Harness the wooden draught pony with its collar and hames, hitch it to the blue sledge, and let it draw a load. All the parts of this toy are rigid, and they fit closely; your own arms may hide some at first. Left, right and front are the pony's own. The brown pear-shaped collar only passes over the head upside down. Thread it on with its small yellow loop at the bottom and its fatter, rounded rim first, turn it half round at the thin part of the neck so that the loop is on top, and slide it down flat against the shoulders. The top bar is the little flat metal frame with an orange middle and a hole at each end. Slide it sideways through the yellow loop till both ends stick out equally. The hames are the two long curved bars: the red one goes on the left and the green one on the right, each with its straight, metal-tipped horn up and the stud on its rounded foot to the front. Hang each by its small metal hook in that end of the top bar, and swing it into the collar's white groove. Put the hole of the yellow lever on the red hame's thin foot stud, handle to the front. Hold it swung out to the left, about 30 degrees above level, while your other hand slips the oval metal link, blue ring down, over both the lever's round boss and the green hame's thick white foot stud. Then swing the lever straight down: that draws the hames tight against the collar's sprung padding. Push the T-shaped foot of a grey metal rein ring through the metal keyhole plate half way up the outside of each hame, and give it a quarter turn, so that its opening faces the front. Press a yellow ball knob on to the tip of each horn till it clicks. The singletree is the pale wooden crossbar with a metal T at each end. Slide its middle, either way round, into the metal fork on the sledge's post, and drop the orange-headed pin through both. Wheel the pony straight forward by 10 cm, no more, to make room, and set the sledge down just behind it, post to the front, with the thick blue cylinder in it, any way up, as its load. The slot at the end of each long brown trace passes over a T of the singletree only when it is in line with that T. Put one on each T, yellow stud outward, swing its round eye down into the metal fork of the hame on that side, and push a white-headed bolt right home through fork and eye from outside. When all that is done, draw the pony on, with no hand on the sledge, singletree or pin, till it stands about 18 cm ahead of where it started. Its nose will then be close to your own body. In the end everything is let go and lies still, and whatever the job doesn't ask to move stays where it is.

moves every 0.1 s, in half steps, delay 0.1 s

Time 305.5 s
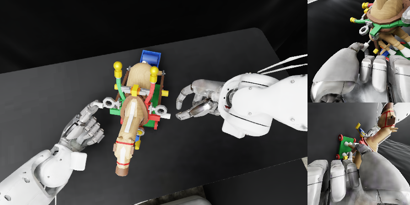C571 R519634293441574468486451414023e601536259 L454639296572455553503579562011e409590197

L509498498500496500491
L504500499
hold
hold
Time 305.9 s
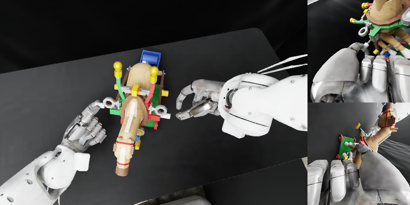C571 R519634293441574468486451414023e601536259 L455639296571455554502578562011e409590196

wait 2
L504500499
L509500498502498499491
L509500498
L509502498
